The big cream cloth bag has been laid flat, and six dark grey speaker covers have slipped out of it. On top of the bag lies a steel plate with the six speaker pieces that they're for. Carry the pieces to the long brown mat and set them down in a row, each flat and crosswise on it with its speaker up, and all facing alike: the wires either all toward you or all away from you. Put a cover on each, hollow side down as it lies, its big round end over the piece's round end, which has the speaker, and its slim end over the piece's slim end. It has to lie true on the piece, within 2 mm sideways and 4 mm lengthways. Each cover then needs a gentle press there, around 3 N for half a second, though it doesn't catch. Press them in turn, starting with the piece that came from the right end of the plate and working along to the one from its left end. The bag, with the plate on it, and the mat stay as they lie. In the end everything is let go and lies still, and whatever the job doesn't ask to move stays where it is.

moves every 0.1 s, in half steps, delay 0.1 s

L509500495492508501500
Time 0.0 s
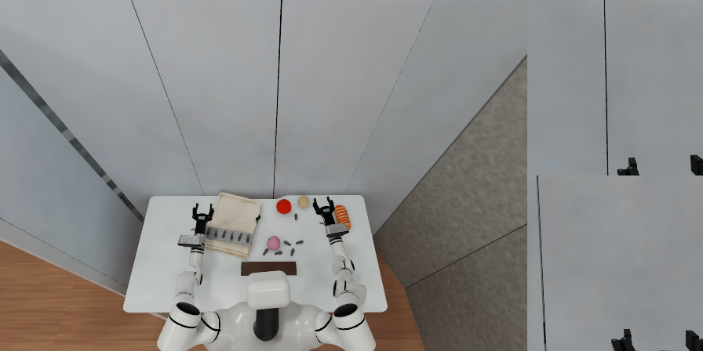C557 R567808414480497598598509520063e571771300 L427804405506487599600499494062e423766298

L515502487484516501500
L498496482480522504474
L498498482477524508474
L508498481477526510485e415434484
L512498481477528510500e429434486
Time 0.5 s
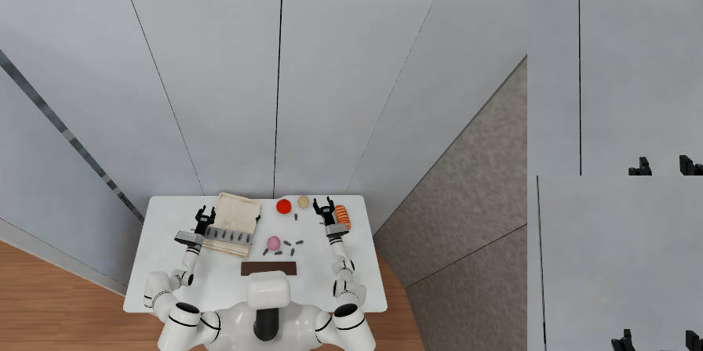C557 R567808414480497598598509520063e571771300 L434805401527505596596498473037e403754297

L512502477475528512500
L512500479477526514500
L516494483479528514500
L520494484478528516500
L524492484480528518500e481434514
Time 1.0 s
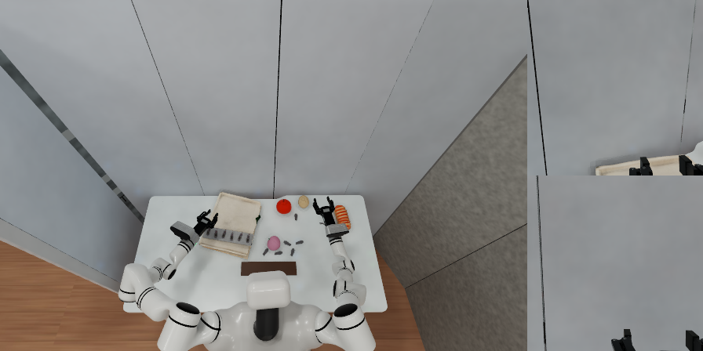C557 R567808414480497598598509520063e571771300 L440807395548530582587498450037e393736300

L526494484480526518500e489438515
L522504476478524522500
L526500478478522522500
L532494481478520522500
L536496479478516524500
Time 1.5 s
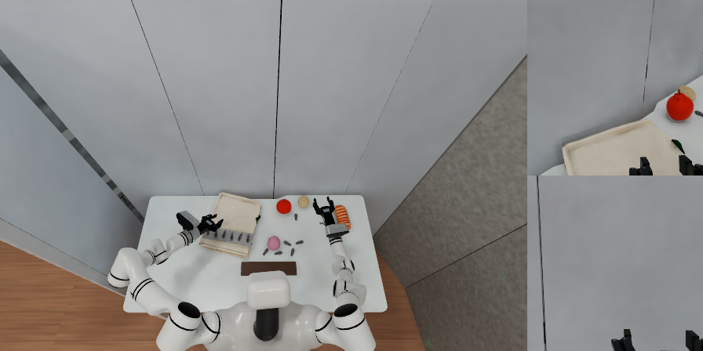C557 R567808414480497598598509520063e571771300 L447809387556556561575497434037e393718307

L540496479478510526500e524436528
L539504473475506528500
L536508475477498528500
L540508475488490527500
L525502488494496520500
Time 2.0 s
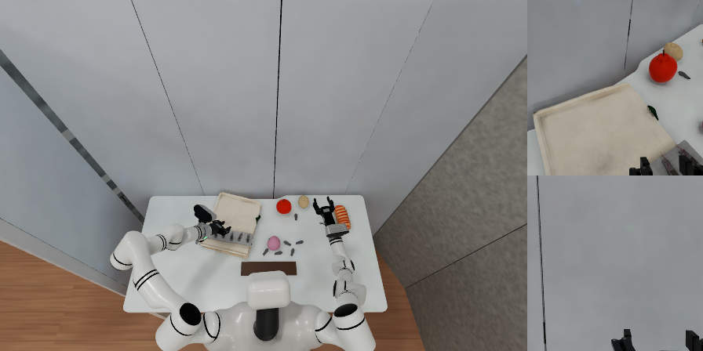C557 R567808414480497598598509520063e571771300 L457811380540578549576502435037e400705315

L511502493486500503500
L510506495480486504500
L528514480473474508500
L545514472475476512500e532522529
L537520469476480516500e536530529
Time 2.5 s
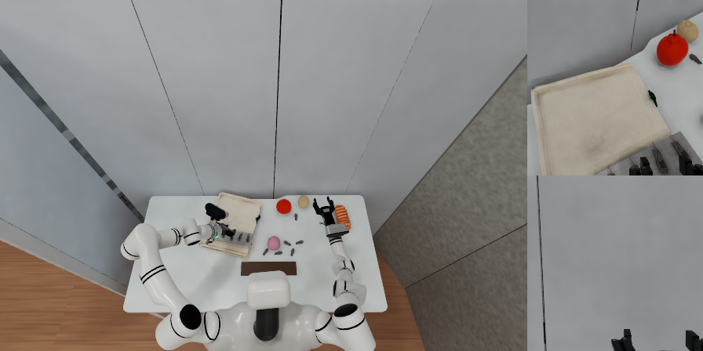C557 R567808414480497598598509520063e571771300 L462813376527588540584499446037e408703321

L529528462473474514500
L535522467475476512500
L543516472475478508500
L539518471475478508500e550540525
L526512480484488505500e525540512
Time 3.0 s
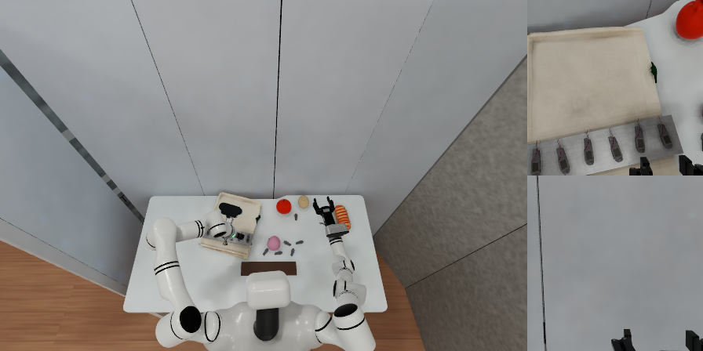C557 R567808414480497598598509520063e571771300 L470817370511597523595497468037e420709328

L516518475484488503500
L514516479484484505500
L524510482486488503500
L522508484490492501500
L515506487490492501500
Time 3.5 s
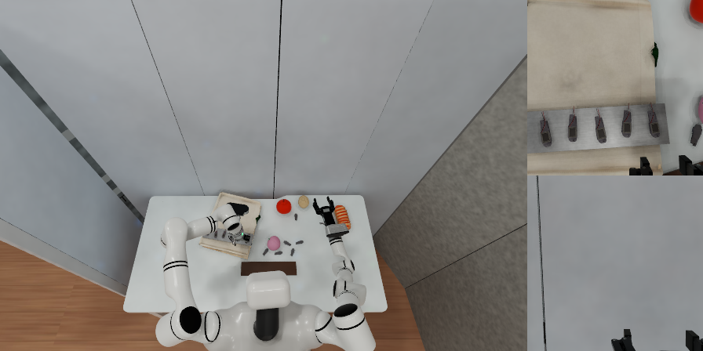C557 R567808414480497598598509520063e571771300 L473821365506599512598497478037e427714331

L515506489490492501500
L515506489492492501500
L515506487492492501500
L513504491494494499500e512518501
L509502495e504514500
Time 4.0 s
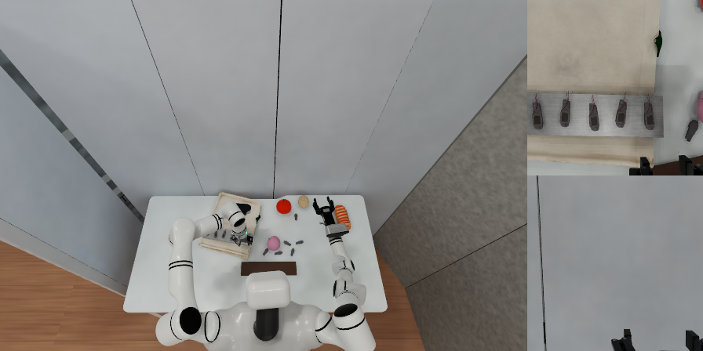C557 R567808414480497598598509520063e571771300 L476822363505600505599496486037e432717332

L499506494
L498504498
hold
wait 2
L501512508
L502524518
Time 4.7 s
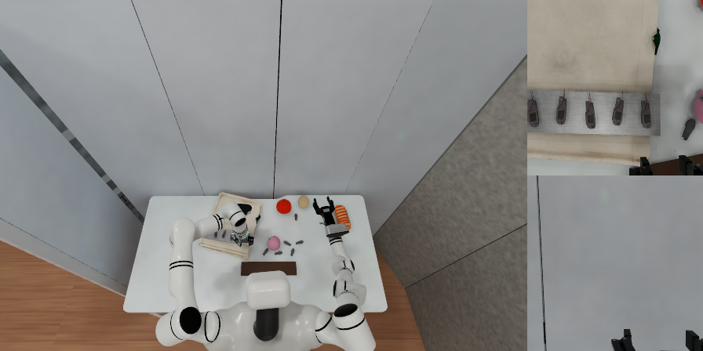C557 R567808414480497598598509520063e571771300 L476823364505600505599496487037e434720332

L506538525
L508542525498498500500
L510538519
L511522507
L510516505
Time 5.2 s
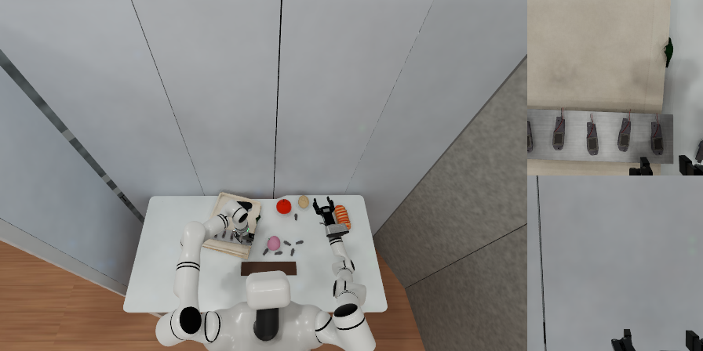C557 R567808414480497598598509520063e571771300 L477831369504600504599497488037e440726331

L507518511
L507518511
L509514507
L508512505
L508512505
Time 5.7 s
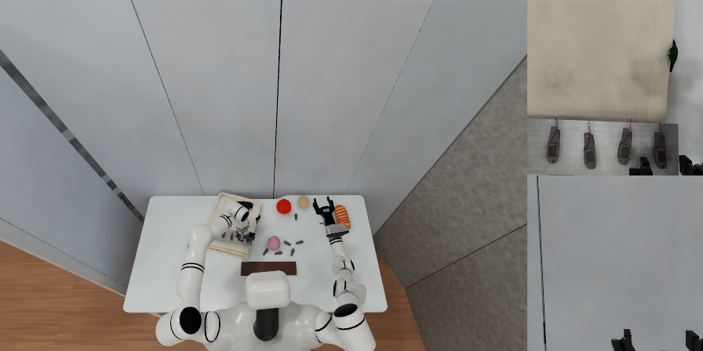C557 R567808414480497598598509520063e571771300 L477836372504600504599497488037e445730330

L508512505
L508512505
L508506503
L508502501
L506498501
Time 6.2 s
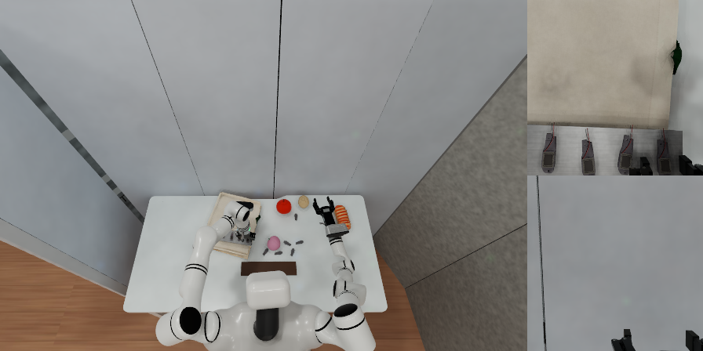C557 R567808414480497598598509520063e571771300 L478838373504600504599496488037e448733330

hold
L504498498
hold
hold
hold
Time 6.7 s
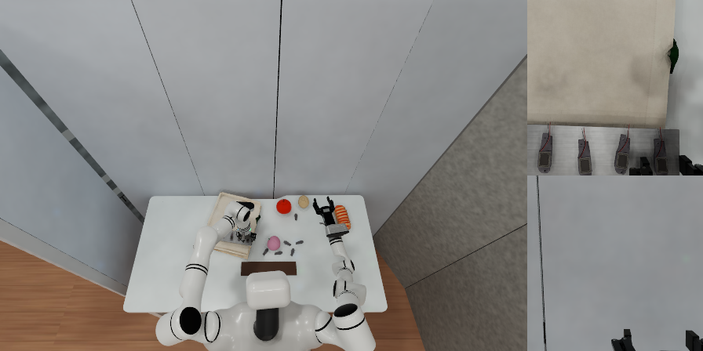C557 R567808414480497598598509520063e571771300 L478838373504600504599496488037e448733330

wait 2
L500500500
L500502500
L500504500
L500504500
L502506498
L502506498
L502506496
L502504496
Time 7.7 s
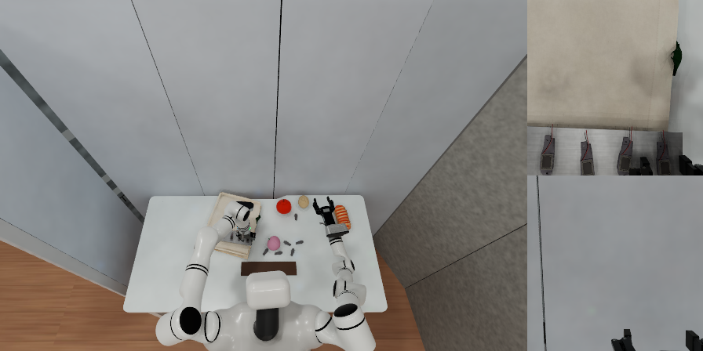C557 R567808414480497598598509520063e571771300 L478838374504600504599496488037e449733329

L502504496
L500506498
L500508498
L500500500
L500500500
